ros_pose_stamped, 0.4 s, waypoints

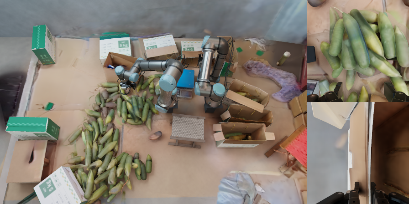R 564 -142 169, 92 -2 -40, -40 1 -92, 21. L 70 576 302, 1 -20 -98, 11 97 -20, 75. Camera -949 364 2039, 45 0 -89, 0 -100 0
right_pose: {position: {x: 0.5638, y: -0.1420, z: 0.1690}, orientation: {x: -0.586, y: 0.598, z: -0.391, w: 0.382}}
right_gripper: {position: 0.0211}
left_pose: {position: {x: 0.0703, y: 0.5763, z: 0.3016}, orientation: {x: 0.052, y: 0.994, z: -0.101, w: 0.008}}
left_gripper: {position: 0.0753}

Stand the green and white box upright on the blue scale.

right_pose: {position: {x: 0.5504, y: -0.1233, z: 0.1915}, orientation: {x: -0.596, y: 0.595, z: -0.371, w: 0.391}}
right_gripper: {position: 0.0000}
left_pose: {position: {x: 0.0702, y: 0.5760, z: 0.3019}, orientation: {x: 0.053, y: 0.993, z: -0.101, w: 0.009}}
left_gripper: {position: 0.0756}
